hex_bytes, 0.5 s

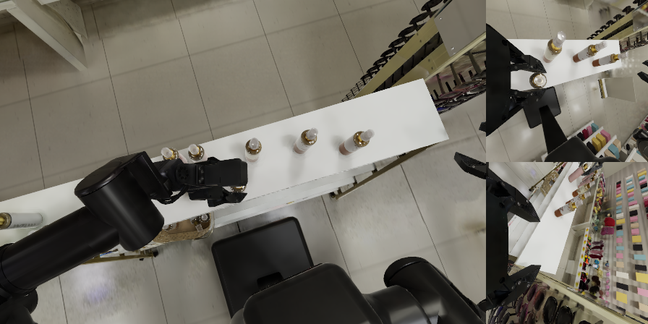R 553 672 186, -58 58 57, 71 2 70, 103. L -7 690 69, 53 84 2, 3 0 -100, 41. Camera 794, 0 98 18, 100 0 0

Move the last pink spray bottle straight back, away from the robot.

800800800800800800000884802733800800800FFF
